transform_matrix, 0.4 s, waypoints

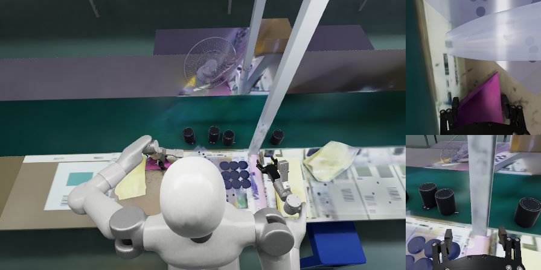R 366 -329 177, 94 24 -25, 25 -97 1, 71. L 431 213 26, 11 -16 -98, -99 -1 -11, 66. Camera -93 -13 1235, 50 0 -86, -1 -100 -1
right matrix: 0.244 0.254 0.936 0.366 0.070 -0.967 0.244 -0.329 0.967 0.006 -0.254 0.177; gripper: 0.071
left matrix: -0.003 -0.994 0.107 0.431 -0.988 -0.014 -0.156 0.213 0.156 -0.106 -0.982 0.026; gripper: 0.066

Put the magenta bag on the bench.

left matrix: -0.004 -0.995 0.101 0.428 -0.988 -0.012 -0.152 0.214 0.153 -0.101 -0.983 0.019; gripper: 0.059
